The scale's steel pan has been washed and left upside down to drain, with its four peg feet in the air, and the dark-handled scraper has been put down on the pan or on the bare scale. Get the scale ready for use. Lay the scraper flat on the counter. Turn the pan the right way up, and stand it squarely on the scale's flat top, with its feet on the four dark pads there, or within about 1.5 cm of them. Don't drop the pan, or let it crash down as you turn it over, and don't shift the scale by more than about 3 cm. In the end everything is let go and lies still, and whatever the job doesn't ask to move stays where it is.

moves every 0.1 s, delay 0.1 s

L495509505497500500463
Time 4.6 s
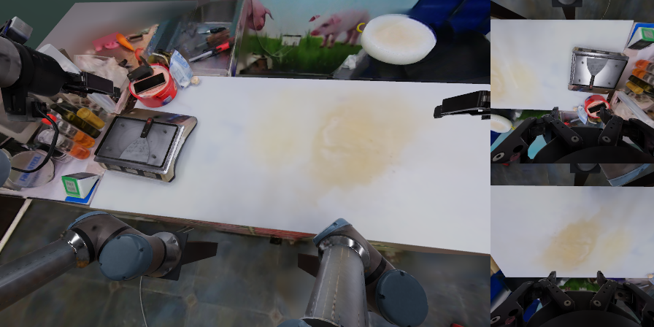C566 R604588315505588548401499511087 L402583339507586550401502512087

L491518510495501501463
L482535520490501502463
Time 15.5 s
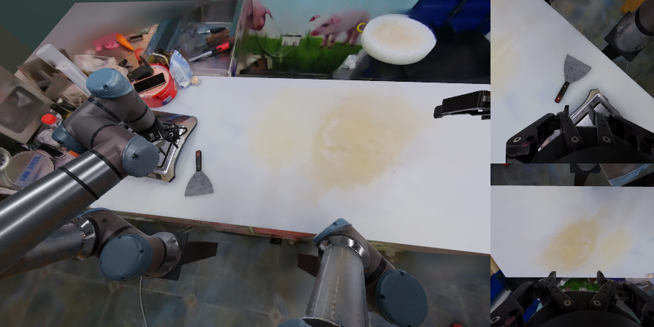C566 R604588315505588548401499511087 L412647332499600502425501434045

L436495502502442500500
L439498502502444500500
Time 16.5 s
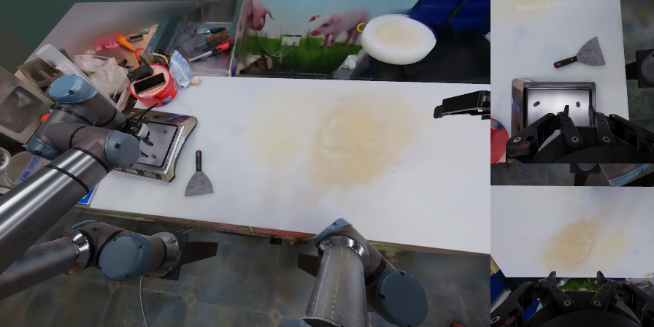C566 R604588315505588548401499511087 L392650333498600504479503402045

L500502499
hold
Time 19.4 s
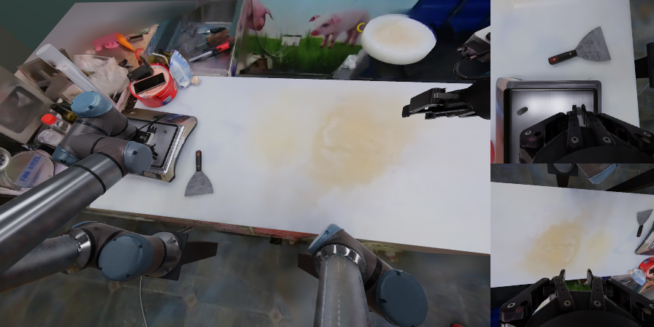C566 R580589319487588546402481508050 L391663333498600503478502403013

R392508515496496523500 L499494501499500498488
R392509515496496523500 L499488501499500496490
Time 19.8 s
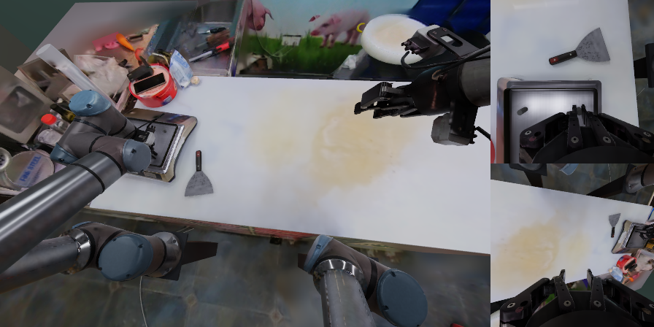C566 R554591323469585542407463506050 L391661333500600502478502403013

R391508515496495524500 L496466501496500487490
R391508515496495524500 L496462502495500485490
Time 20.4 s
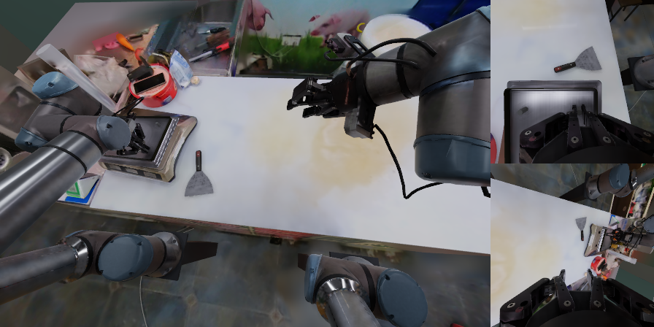C566 R515594329443573536422437503050 L390648334518598496478500402013

R390508514497495523500 L494456501495500481490
R390508514497495523500 L494456502495500481490
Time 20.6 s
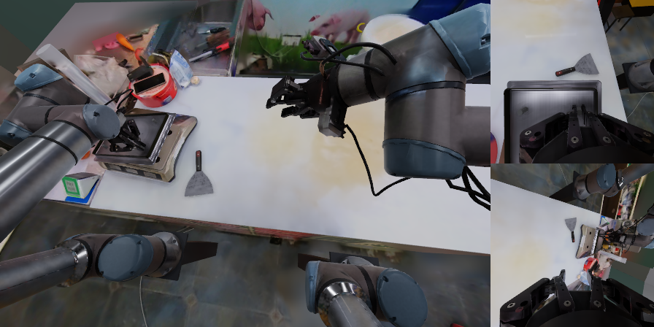C566 R502595331435568534428430503050 L389643334526596494478500402013

R391508514497495524500 L492456502495500480490
R391508513496495524500 L491456503496500480490
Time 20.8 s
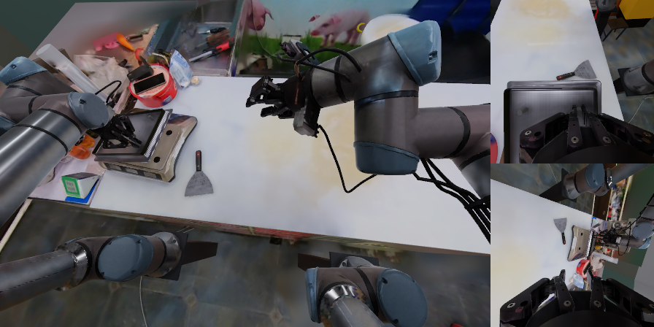C566 R489595333428562532435424502050 L388637334533594492478500402013

R391508513496495524500 L489457503496500480490
R391508513496495524500 L487457503496499479490
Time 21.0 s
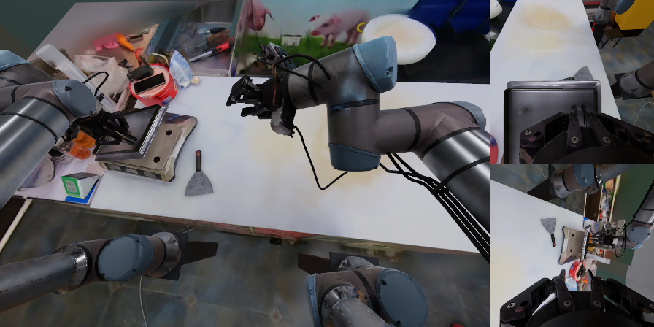C566 R476597335422555530443418502050 L387632334541591490478500403013

R391507514496495524500 L485460504496499480490
R392508514496495524500 L484462504496499480490
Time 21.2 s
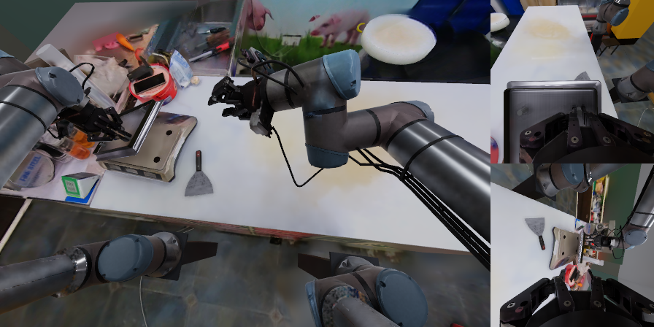C566 R463597337416547528452412503050 L386627334549587489478500402013

R392509514497495522500 L484467504496500483490
R392511514497495521500 L485471504496500484490
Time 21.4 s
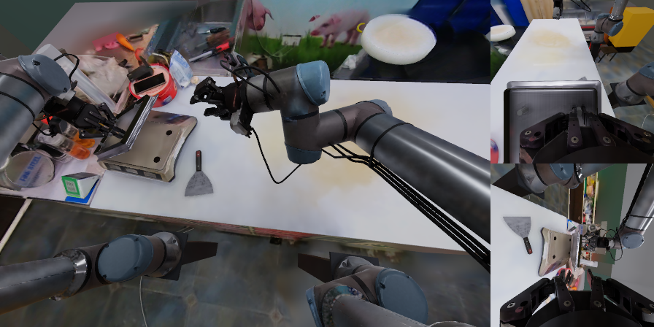C566 R447598340411537525463407503050 L383621335557581487478500402013

R393515514497496518500 L488477503497500487490
R394518515498497516500 L490482503498500490490
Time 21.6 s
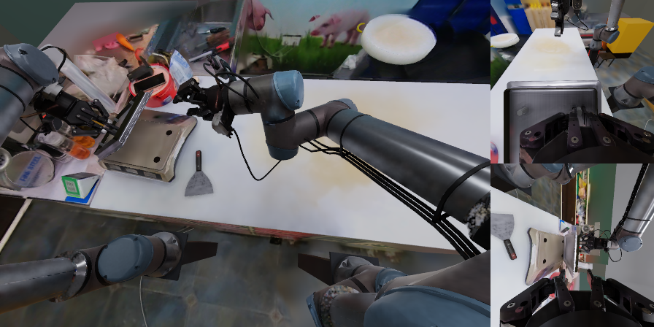C566 R437599341408532523468405504050 L382619335561578486478500402013

R400521516498498512500 L493488502499500493490
R405524516499498509500 L496493502499500496490
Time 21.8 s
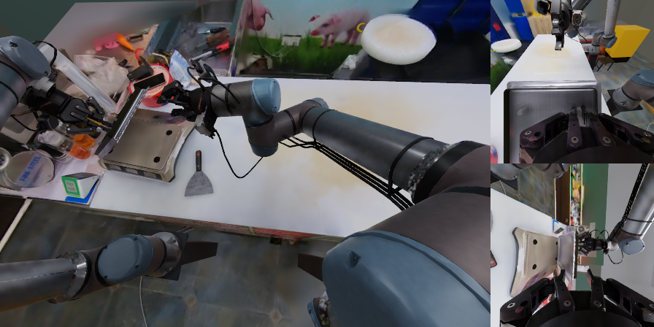C566 R425601343406526522474403504050 L381617336564576486478500402013

R422522513499499505500 L498496501
R438519511499499503500 L499498501
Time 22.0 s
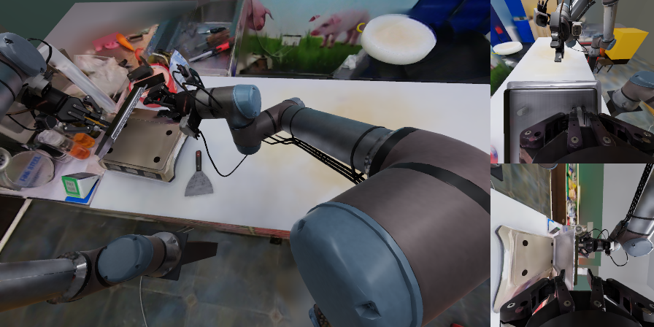C566 R412605345405523521478403505050 L380616336565575486478500402013

R459513507
R475509504
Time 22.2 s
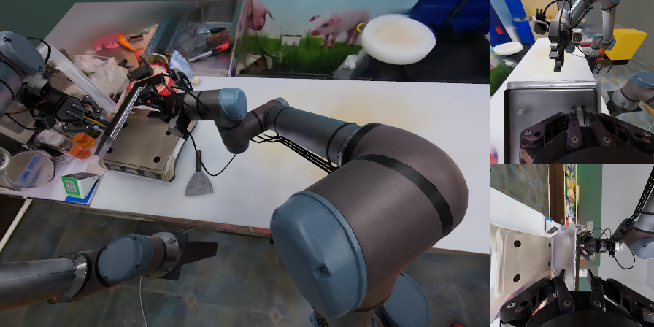C566 R407606346405522521478402505050 L380616336565575485478500402013

R486505502
R493503501
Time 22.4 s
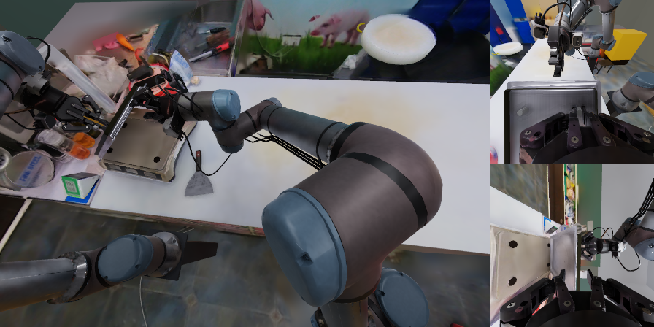C566 R404607346405522521479402505050 L380616336565574485478500402013

R496501501
R498501501
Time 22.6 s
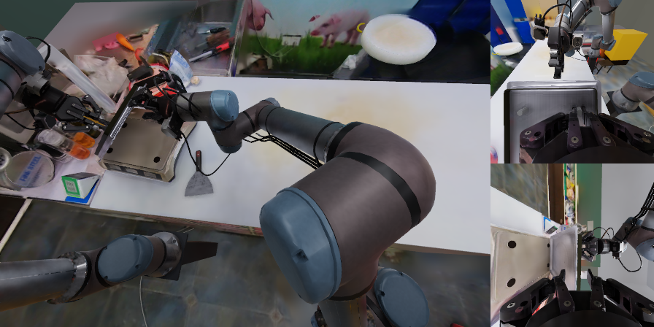C566 R404607347405522521479402505050 L380616336565574485478500402013

hold
hold
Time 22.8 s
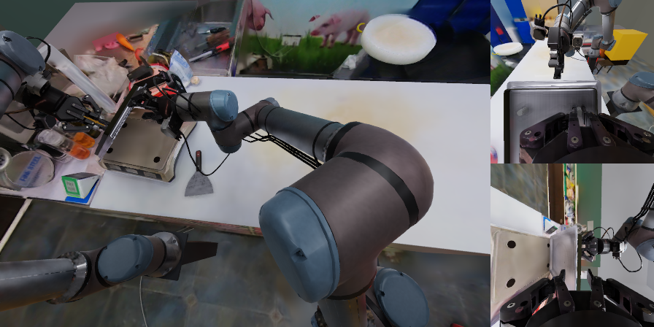C566 R403607347405522521479402505050 L380616336565574485478500402013

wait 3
R490501501
R480503503
R469505505
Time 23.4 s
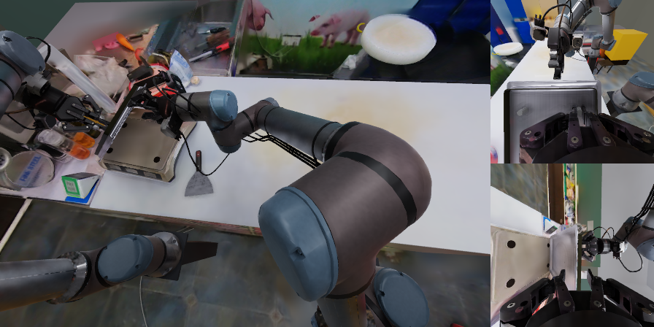C566 R402608347405522521479402505050 L380616336565574485478500402013

R462507506499500501500
R463507506
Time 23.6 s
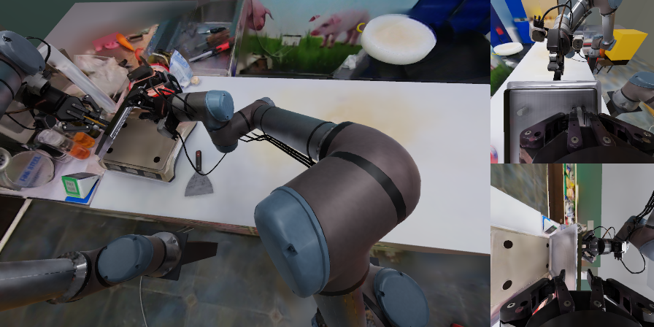C566 R398608348405522521479402505050 L380616336565574485478500402013

R467506506
R476505504
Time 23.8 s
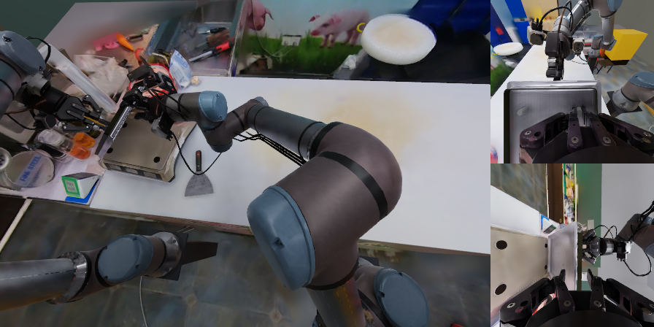C566 R394609348404521521479402505050 L380616336565574485478500402013

R485503503
R492502502
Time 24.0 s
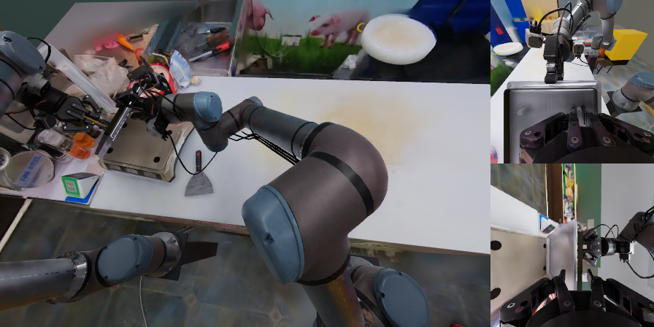C566 R391610349404521520480402506050 L380616336565574485478500402013

R496501501
R498501500
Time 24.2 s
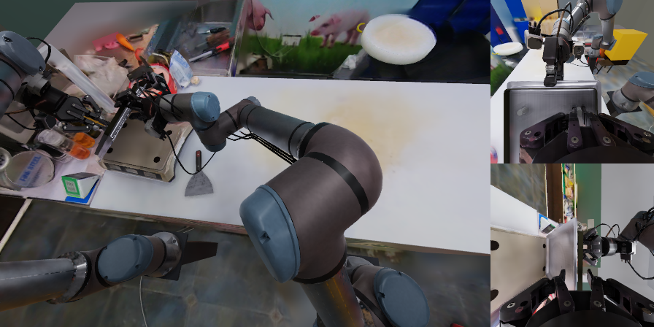C566 R390610349404521520480402506050 L380616336565574485478500402013

hold
hold
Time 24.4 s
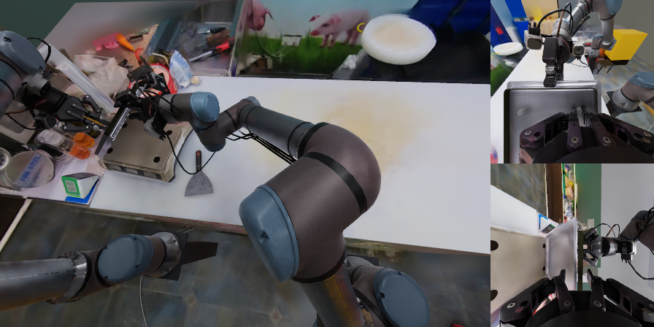C566 R390610349404521520480402506050 L380616336565574485478500402013

R500500500500500500460
R500500500500500500460
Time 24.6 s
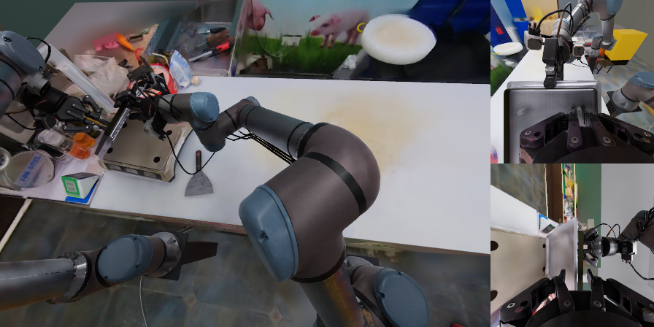C566 R390610349404521520480402506050 L380616336565574485478500402013

R500500500500500500460
hold
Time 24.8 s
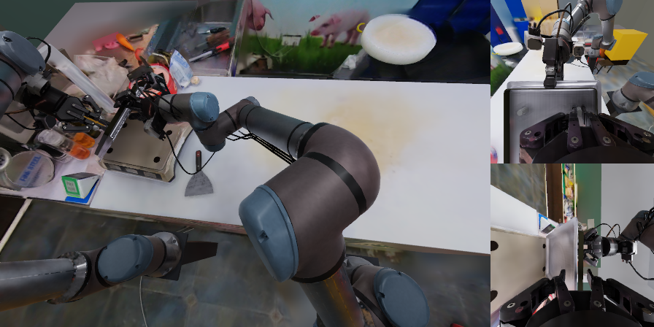C566 R390610349404521520480402506043 L380616336565574485478500402013

R500500500500500500460
R500500500500500500473
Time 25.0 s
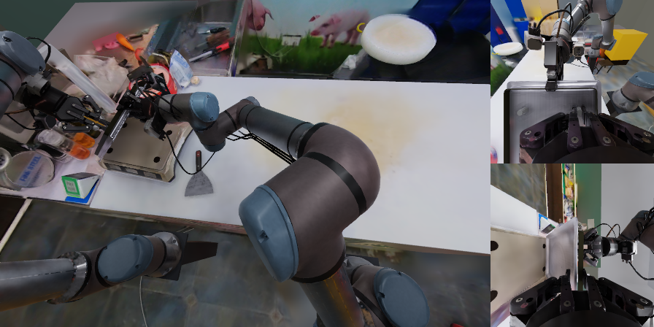C566 R390610349404521520480402506013 L380616336565574485478500402013

R500500500500500500488
R500499500500500500490
